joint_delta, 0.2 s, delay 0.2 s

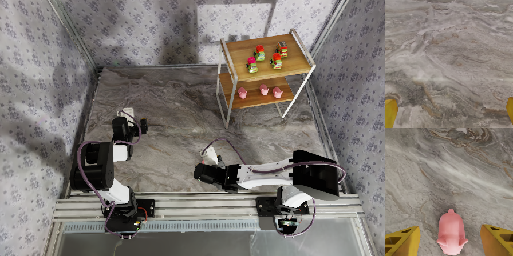R joints 76 89 40 -10 34 41, 172 -10 51, 65 26 -71, 40 -92 2, 55. L joints 2 90 23 38 1 1, 381 325 61, 87 4 -49, 4 -100 -2, 93. Camera -149 33 951, 48 1 -88, -1 -100 -2

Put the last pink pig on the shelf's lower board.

R487542461597478485501
